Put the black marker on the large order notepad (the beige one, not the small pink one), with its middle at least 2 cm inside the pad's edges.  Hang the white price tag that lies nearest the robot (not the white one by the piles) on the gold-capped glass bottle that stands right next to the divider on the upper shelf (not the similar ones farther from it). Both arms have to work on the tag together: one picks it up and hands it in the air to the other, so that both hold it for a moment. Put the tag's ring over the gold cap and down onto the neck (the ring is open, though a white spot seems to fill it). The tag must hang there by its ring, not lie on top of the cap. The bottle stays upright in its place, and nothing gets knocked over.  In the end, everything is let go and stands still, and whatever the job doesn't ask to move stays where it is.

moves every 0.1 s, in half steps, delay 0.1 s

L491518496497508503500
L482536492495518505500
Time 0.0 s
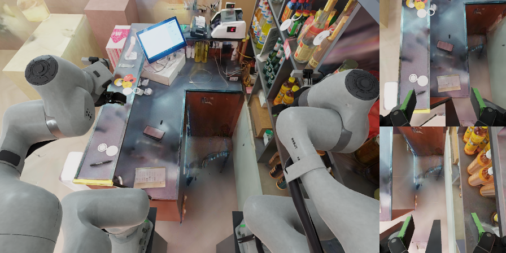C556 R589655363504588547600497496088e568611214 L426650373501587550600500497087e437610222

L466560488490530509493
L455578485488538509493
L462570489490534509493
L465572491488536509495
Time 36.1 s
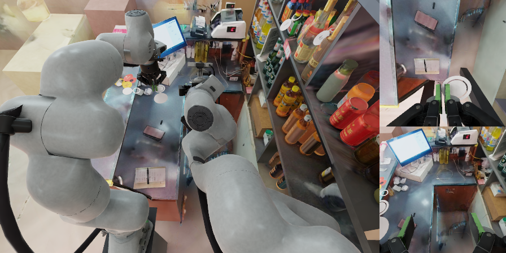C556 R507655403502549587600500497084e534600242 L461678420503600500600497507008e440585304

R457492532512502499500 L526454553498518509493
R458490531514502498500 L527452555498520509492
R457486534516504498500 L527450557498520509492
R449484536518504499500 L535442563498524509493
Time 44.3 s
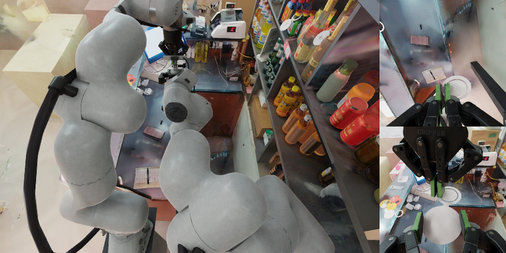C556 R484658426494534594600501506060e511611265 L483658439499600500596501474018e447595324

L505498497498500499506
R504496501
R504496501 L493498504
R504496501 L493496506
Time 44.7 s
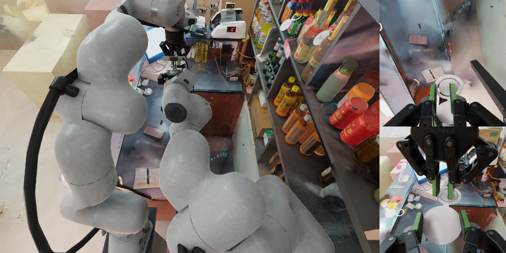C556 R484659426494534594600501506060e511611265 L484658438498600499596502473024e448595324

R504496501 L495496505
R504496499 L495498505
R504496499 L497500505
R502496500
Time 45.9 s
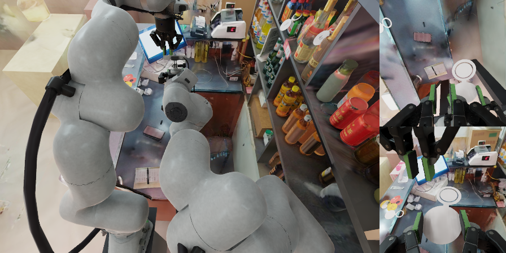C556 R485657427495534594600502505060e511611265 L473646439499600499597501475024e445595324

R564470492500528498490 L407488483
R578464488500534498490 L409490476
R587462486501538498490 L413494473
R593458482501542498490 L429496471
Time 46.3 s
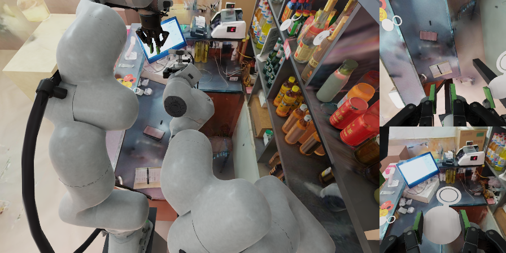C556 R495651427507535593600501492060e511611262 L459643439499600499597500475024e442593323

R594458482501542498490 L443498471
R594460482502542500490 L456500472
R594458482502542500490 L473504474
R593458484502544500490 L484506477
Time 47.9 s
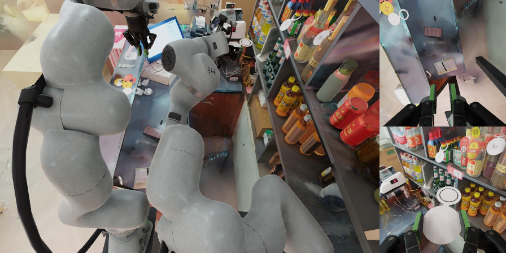C556 R548622422570534563566503425060e502623265 L451643435499600499596501474024e439590317

R593464491495540497490 L501498506
R593464491495540497490 L501498506
R595464490495542497490 L501498506
R593464491495542497490 L501498504
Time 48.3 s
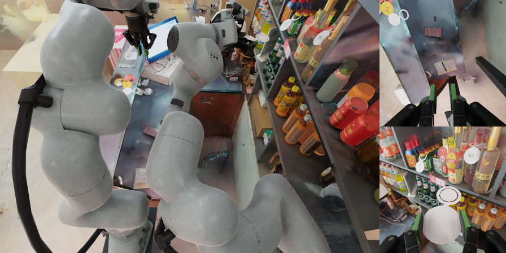C556 R561615421580534549551503414060e501623274 L451643435499600499596501474024e439590317

R593462491493542498490 L501498504
R591462491494542500490 L501498504
R591462491494540500490 L501498504
R591462491494540500490 L501498504
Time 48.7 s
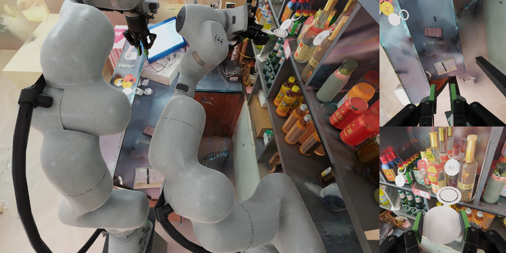C556 R572609420588533534535503406060e502623283 L451643435499600499596501474024e439590317

R591464491494540501490 L501498504
R589466492492540502490
R583470495493538504490
R574476500493534504490
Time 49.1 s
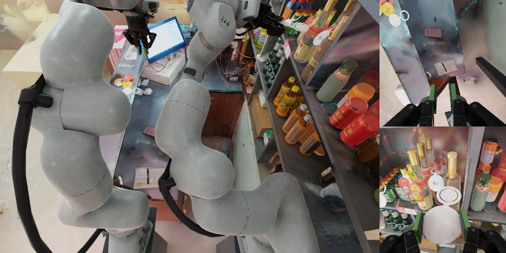C556 R587600418594531514514503401060e505623298 L451642435499600500596501474024e440590317

R565484502493528506490
R552490503494522508490
R544496501494518508490
R529504501492512510490
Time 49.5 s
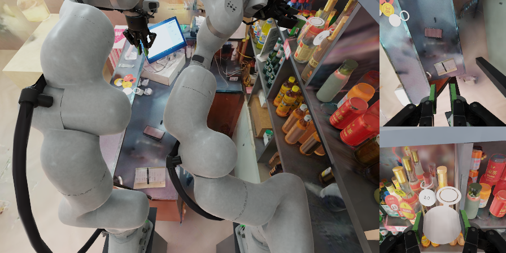C556 R594596418595530503502504400060e508623307 L451643435499600500596501474024e440590318

R523508500492510510490
R523510500492508510490
R525510500493508512490
R527510499493508512490
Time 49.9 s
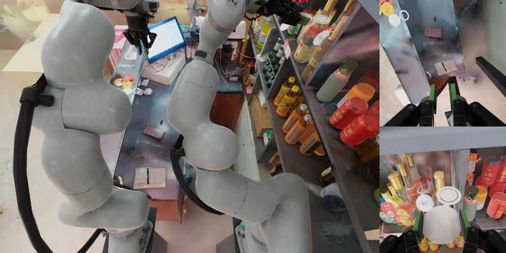C556 R597594417596529497496504400060e511623312 L451643435499600499596500473024e440591318

R529508501495508512490
R529508501495508512490
R525510502495506512490
R521514501493504512490
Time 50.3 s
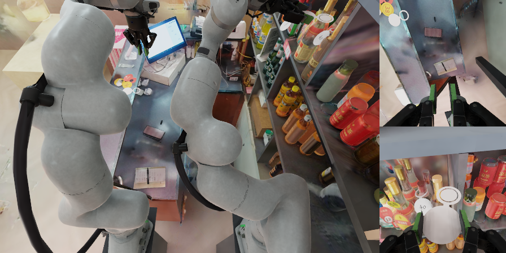C556 R600592417595529494492504400060e512623315 L451643435499600499596500473024e440591318

R515516500493502512490
R513518501493500512490
R510518499493500512490
R510518499493500512490
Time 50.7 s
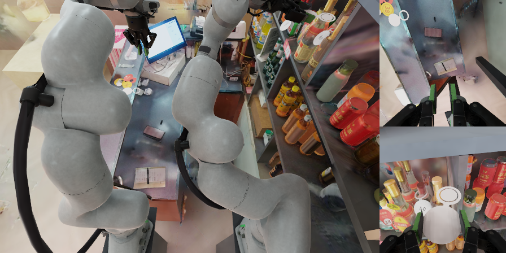C556 R600592417595530493491504400060e514623316 L451643435499600499596500473024e440591318

R510516499494500510490
R509508502496498507490
R506504500495498505490
hold
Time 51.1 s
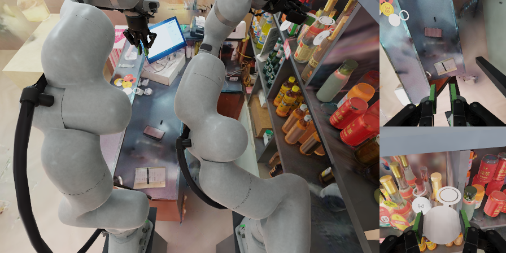C556 R602594417594534492491502400060e515621316 L451643435499600499596500473024e440591318

hold
hold
hold
hold
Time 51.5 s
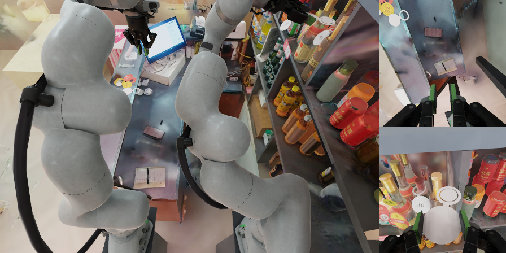C556 R602594418593535493492500400060e516620316 L451643435499600499596500473024e440591318

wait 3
R519488501
R536478505
R560476509501496498490
R572474515501492498490
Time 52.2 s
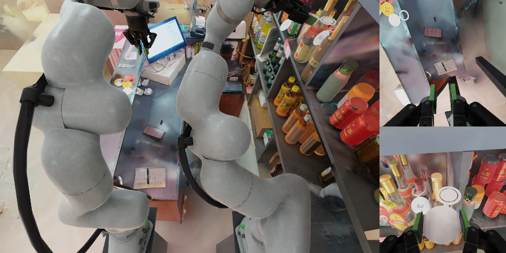C556 R604594418593535492491500400060e516620316 L451643435499600499596500473024e440591318

R568478514502490500490
R561488511502488501490
R550494510502486501490
R542498510502486501490
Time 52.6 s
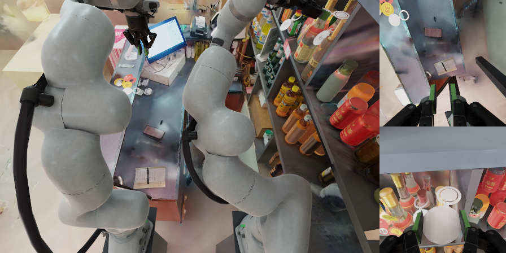C556 R614591420594533494494499400060e519619319 L451643435499600499596500473024e440591318

R535502508502486501490
R530504505503488503490
R523504502503490503490
R519510501503490503490
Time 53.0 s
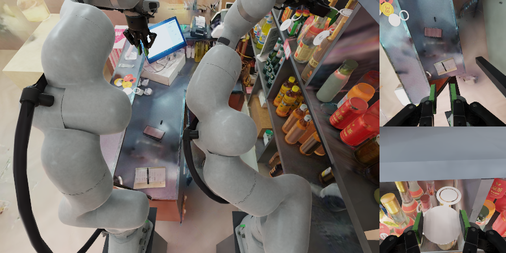C556 R618590421594533497497499400060e520618319 L451643435499600499596500473024e440591318

R517514502503490503490
R515518502503490503490
R513518501503492503490
R508514500503492503490
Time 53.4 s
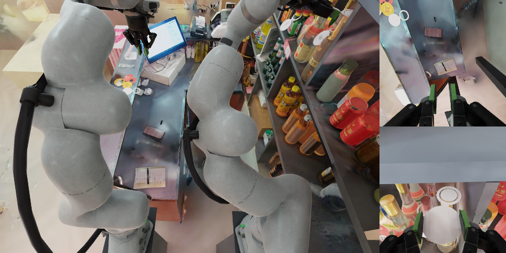C556 R620591421595533499499499400060e520617318 L451643435499600499596500473024e440591318

R504510501503492503490
R502508501503492503490
R500508500505494503490
R502506500505494503490
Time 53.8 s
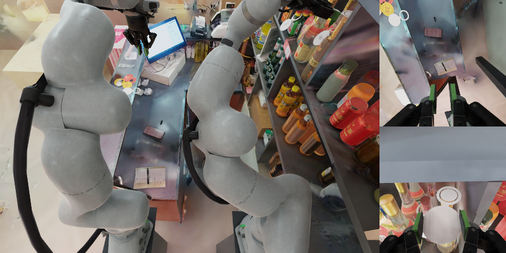C556 R621592421595533499499499400060e519617318 L451643435499600499596500473024e440591318

R502506500503494503490
R502506500503496503490
R500504500
hold
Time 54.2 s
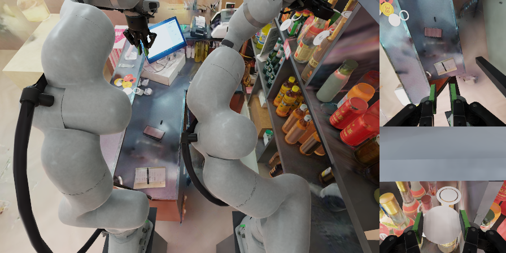C556 R621592421594534502502500400060e519617316 L451643435499600499596500473024e440591318

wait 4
R499506502
R498512500
R498514500
R498520500
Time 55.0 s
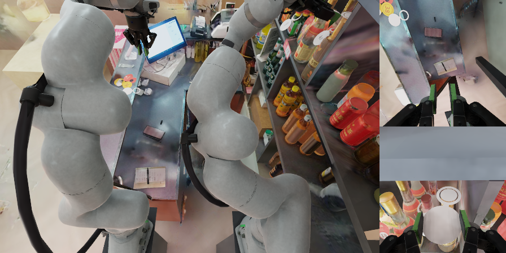C556 R621593421594534502503500400060e519616315 L451643435499600499596500473024e440591318

R498524500
R498526500
R498528500
R498528500
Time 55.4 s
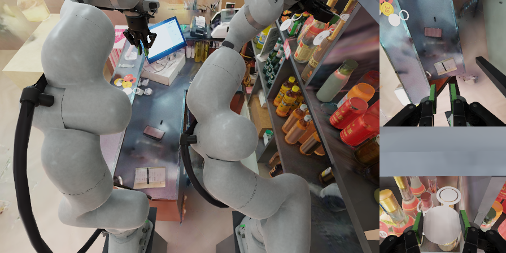C556 R621595421594535503503500400060e518616315 L451643435499600499596500473024e440591318

R496524501
R496524501500502494490
R496524501500502492490
R496526499499504488490
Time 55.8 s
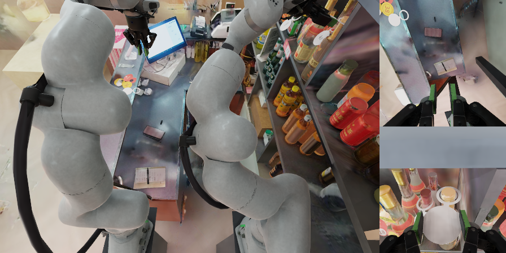C556 R621598421593535503504500400060e517616314 L451643435499600499596500473024e440591318

R497520497499504488490
R497520497500504485490
R497518497500504485490
R499520496498504484490
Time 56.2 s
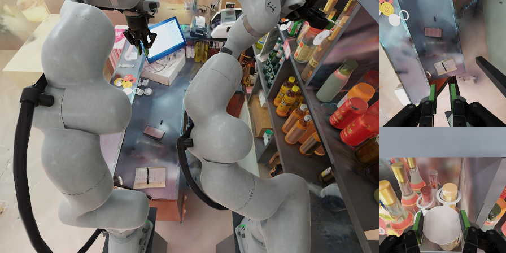C556 R621601422594533504504500400060e515619314 L451643435499600499596500473024e440591318

R499516494498506486490
R499516494498506486490
R499514494498506486490
R499516496498504484490
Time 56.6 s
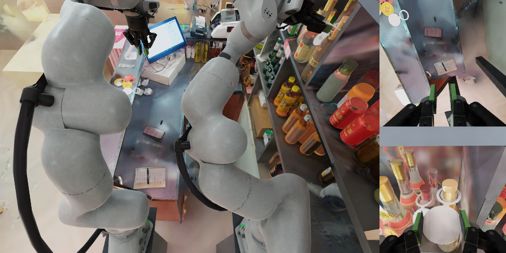C556 R621604422595530503503499400060e513622314 L451643435499600499596500473024e440591318

R499512496498504486490
R499514494498504484490
R499514494497504482490
R499516494497504482490
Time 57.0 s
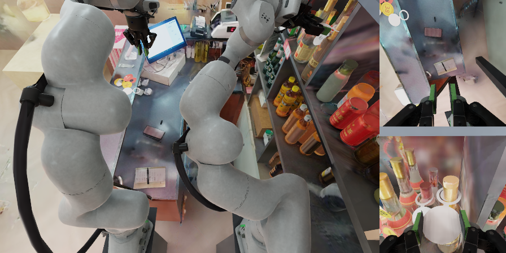C556 R621606422596527503504498400060e512624315 L451643435499600499596500473024e440591318

R499514494498504484490
R499514494498506484490
R500514494497506482490
R500514494497504482490
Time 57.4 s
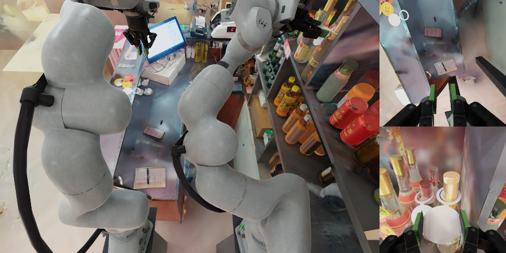C556 R621608422597524503503498400060e511626315 L451643435499600499596500473024e440591318

R500512494498504484490
R500512492498504484490
R498512492497504482490
R499516494497504482490
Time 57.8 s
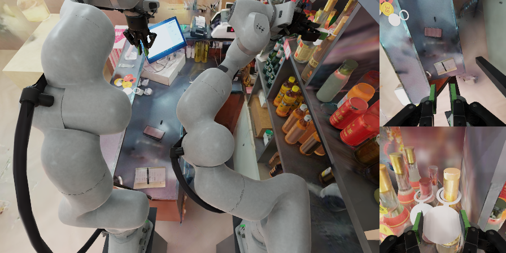C556 R621610422598520502503497400060e509629315 L451643435499600499596500474024e440591318

R499512494498504484490
R500514494498506484490
R500512494497504482490
R500514494497504482490
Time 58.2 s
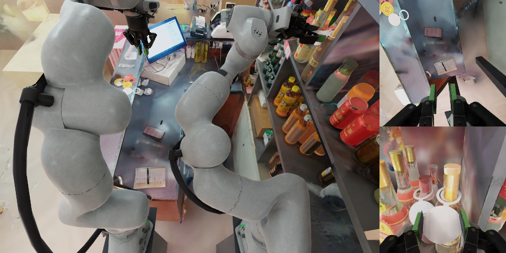C556 R621612422599517502502496400060e508632315 L451643435499600499596500474024e440591318

R500512494497504482490
R500508492498504486490
R498502492499504488490
R499498494499504490490
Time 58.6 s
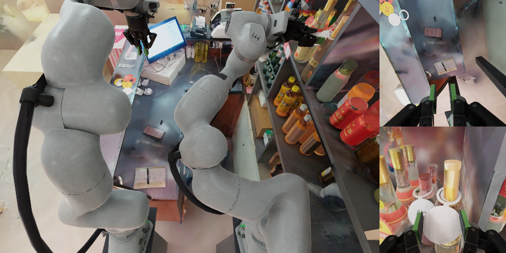C556 R621614422599514501502495400060e507634316 L451643435499600499596500474024e440591318

R499498494499504490490
R499498494499504490490
R499500494500504492490
R499500496499502494490
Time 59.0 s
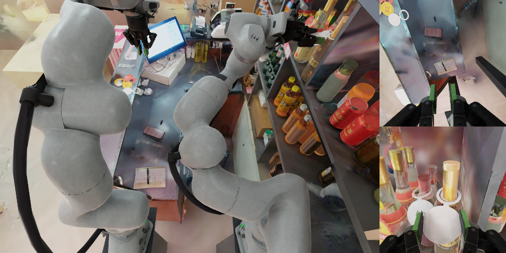C556 R621614422599511501501495400060e506635316 L451643435499600499596500474024e440591318

hold
hold
hold
hold
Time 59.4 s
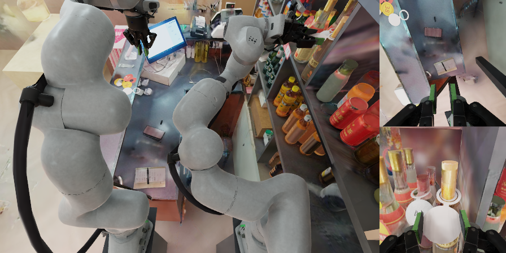C556 R621614421600509500500495400060e506637316 L451643435499600499596500474024e440591318

R502498501
R502498501
R502498501
hold
R502498501
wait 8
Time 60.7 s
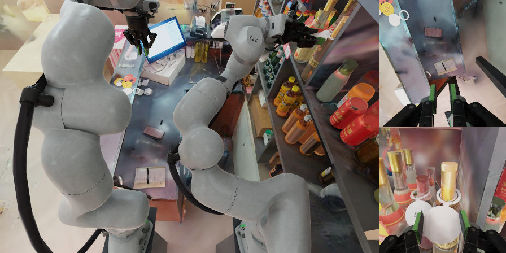C556 R621614421600509500500495400060e506637316 L451643435499600499596501474024e440591318

hold
hold
hold
hold
R499502502500500500514
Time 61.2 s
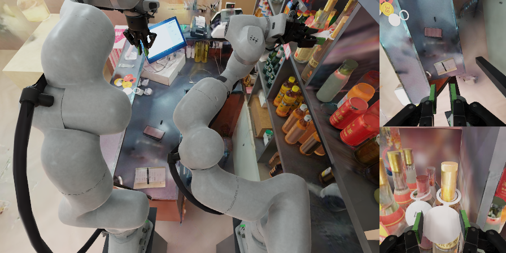C556 R621614421600509500500495400060e506637316 L451643435499600499596501474024e440591318

R499502502500500500514
R499502502500500500514
R499502502500500500510
hold
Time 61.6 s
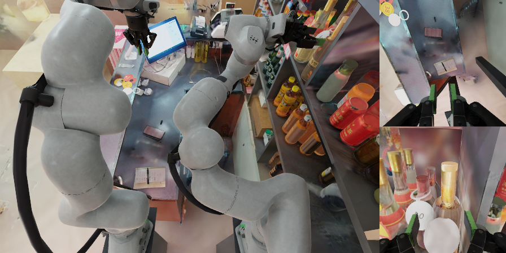C556 R621614421600509500500495400074e506637316 L451643435499600499596501474024e440591318

hold
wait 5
R475498500
R453496502
R432494501
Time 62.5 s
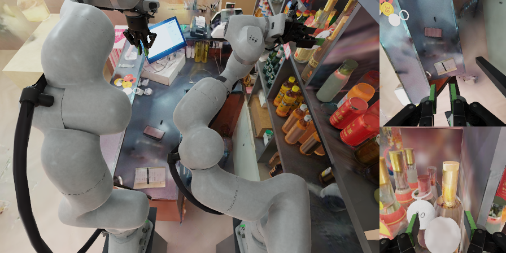C556 R620614422600509501501495400073e506637316 L451643435499600499596501474024e440591318

R423494497
R428496494
R442496492
R456498491
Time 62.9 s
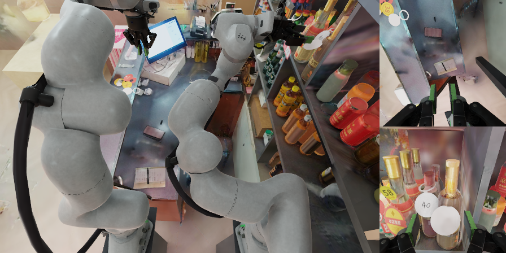C556 R609613423599510502502495400073e504637313 L451643435499600499596501474024e440591318

R466498490
R473498490
R475500490
R475500490
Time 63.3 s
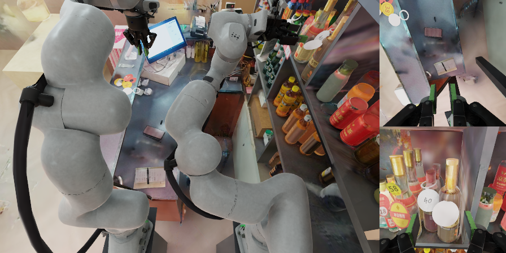C556 R605612424599510502502495400073e503637312 L451643435499600499596501474024e440591318

R475500490
R474500488
R481502488
R486502487
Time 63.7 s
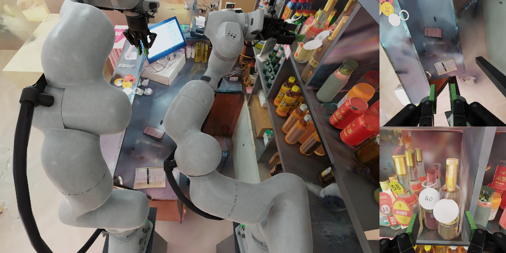C556 R602612424599510502502495400073e503637311 L451643435499600499596501474024e440591318

R491504488
R495504487
R495504487
R495504487
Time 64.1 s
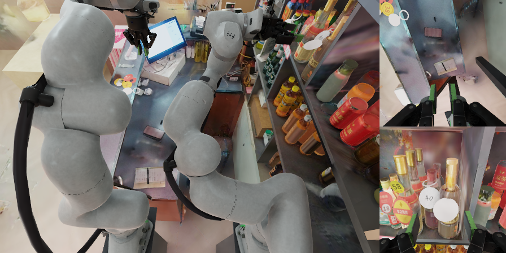C556 R602612424599510502502495400073e503637311 L451643435499600499596501474024e440591318

R493502489
R494502493
R495500495
hold
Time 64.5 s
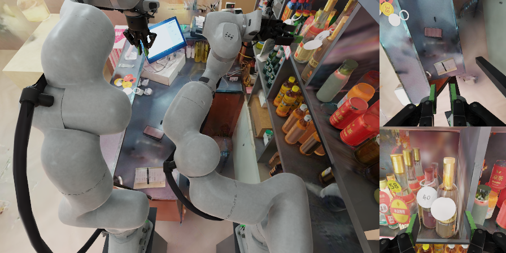C556 R601612423600509500500494400073e503638311 L451643435499600499596501474024e440591318

hold
hold
R504498499
R504498499
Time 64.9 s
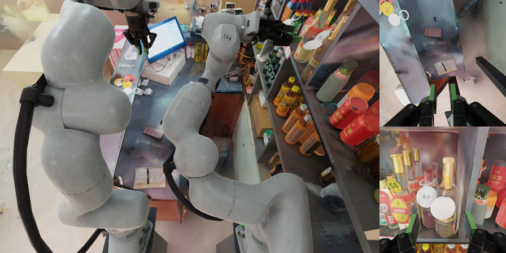C556 R601612422600509500500495400073e502639311 L451643435499600499596501474024e440591318

R504498499
R504500501
R504502501
R504502501
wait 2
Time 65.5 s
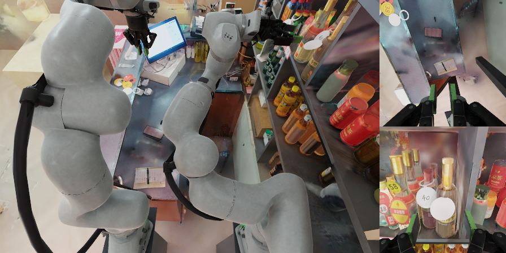C556 R601612422600509500500496400073e502639311 L451643435499600499596501474024e440591318

hold
hold
hold
hold
